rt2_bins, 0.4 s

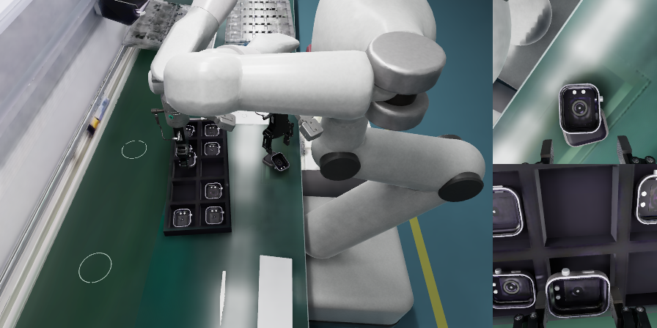R 417 49 71, -1 1 -100, -15 99 1, 52. L 163 -8 80, -4 9 -99, 76 65 3, 56. Camera 199 689 818, 5 -64 -77, -100 -8 0

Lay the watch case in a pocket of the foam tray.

0 128 128 128 128 128 128 117 124 126 123 139 130 128 53
